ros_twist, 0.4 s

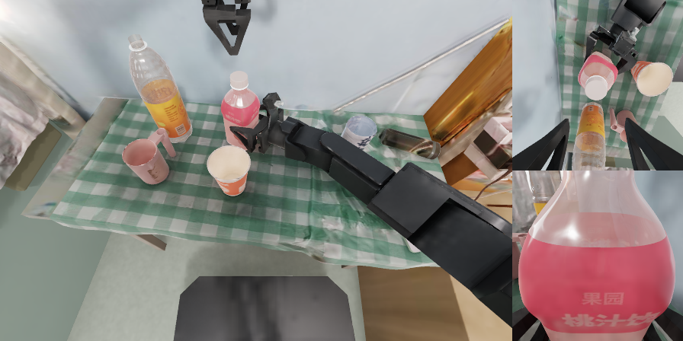R 620 60 84, 52 85 -11, 85 -53 -2, 75. L 623 64 290, 2 -3 -100, -100 0 -2, 57. Base. Camera 220 23 521, 50 0 -87, 0 -100 0

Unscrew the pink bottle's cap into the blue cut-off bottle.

right_twist: {linear: {x: 0.004, y: -0.003, z: -0.007}, angular: {x: 0.01, y: -0.02, z: 0.00}}
right_gripper: {position: 0.035}
left_twist: {linear: {x: 0.008, y: -0.010, z: -0.026}, angular: {x: 0.06, y: 0.00, z: -0.05}}
left_gripper: {position: 0.058}
cmd_vel: {linear: {x: 0.000, y: 0.000}, angular: {z: 0.000}}
